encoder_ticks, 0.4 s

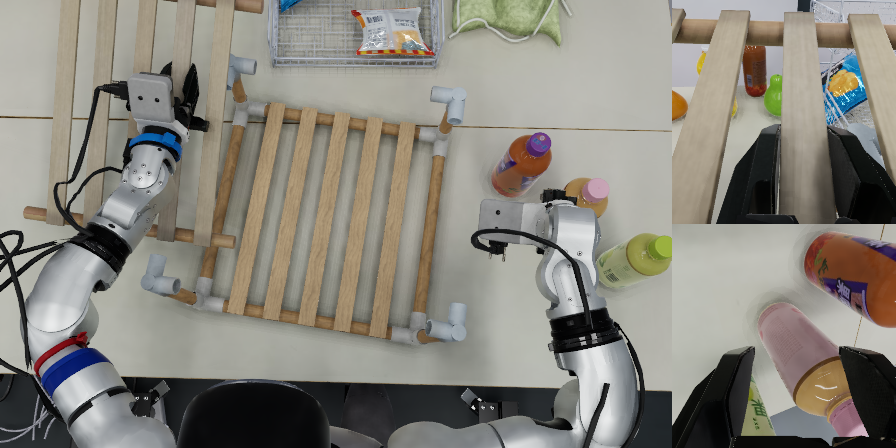R joints -44 -80 25 0 -15 20 76, 305 -329 141, 36 -17 -92, 93 -6 37, 50. L joints -79 53 -78 27 -91 -10 17, 494 154 188, 98 -14 -15, -14 -99 2, 24. Camera 75 -54 947, 26 0 -96, 1 -100 0
1553,1136,2331,2045,1874,2278,2914,50,1147,2650,1157,2358,1009,1936,2244,24

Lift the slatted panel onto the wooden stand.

1875,1124,2044,2023,2184,2290,2763,46,1089,2495,1139,2296,1048,1941,2442,8
